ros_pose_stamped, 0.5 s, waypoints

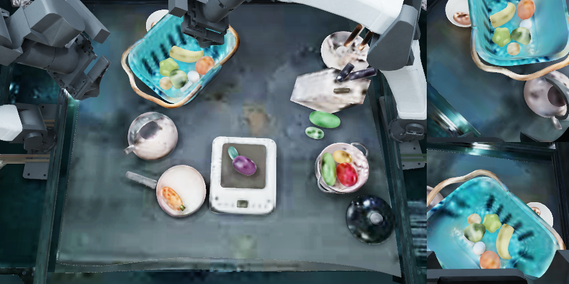R 200 41 161, 6 58 -81, 100 2 9, 49. L 79 299 171, 27 -30 -91, -76 -65 0, 62. Camera -233 30 801, 27 -1 -96, -3 -100 0
right_pose: {position: {x: 0.2001, y: 0.0408, z: 0.1606}, orientation: {x: -0.658, y: -0.688, z: -0.242, w: 0.185}}
right_gripper: {position: 0.0489}
left_pose: {position: {x: 0.0788, y: 0.2993, z: 0.1712}, orientation: {x: 0.889, y: -0.409, z: 0.189, w: 0.084}}
left_gripper: {position: 0.0620}

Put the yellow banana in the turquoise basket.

finished: true
